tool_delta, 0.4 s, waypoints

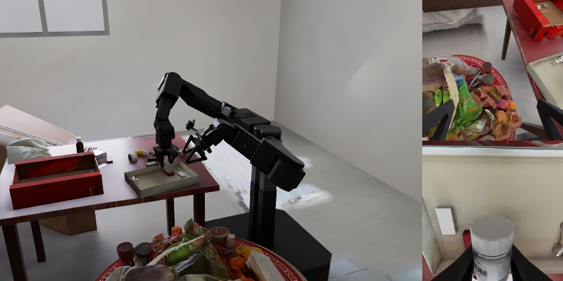R -213 712 1609, -2 100 -1, -85 -2 -53, 40. L -93 547 1322, -78 61 -15, -19 0 98, 99. Base. Camera 803, 0 34 94, 100 0 0

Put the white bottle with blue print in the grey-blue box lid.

R524484527503500500460 L500500500500500500500 B500500500
